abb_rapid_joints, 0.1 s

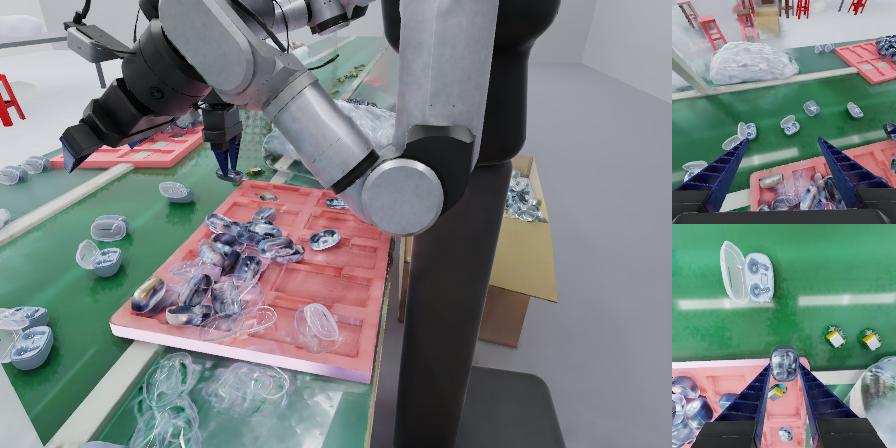R joints -70 -39 66 -69 -72 76 -44, 440 -161 82, 8 1 -100, 0 -100 -1, 40. L joints -9 9 7 -138 15 85 92, 440 210 246, 80 -15 -59, -18 -98 0, 103. Camera 12 696 436, 18 -86 -47, -98 -20 0
T_ROB_R: MoveAbsJ [-70.4,-39.4,66.3,-69.5,-72.4,75.8,-44.2], vmax, fine, tool0;
T_ROB_R: g_MoveTo 39.9;
T_ROB_L: MoveAbsJ [-9.0,8.7,6.7,-137.6,15.2,84.6,92.5], vmax, fine, tool0;
T_ROB_L: g_MoveTo 103.4;

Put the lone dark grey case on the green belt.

T_ROB_R: MoveAbsJ [-71.4,-33.8,66.1,-53.0,-73.3,72.1,-55.5], vmax, fine, tool0;
T_ROB_R: g_MoveTo 0.0;
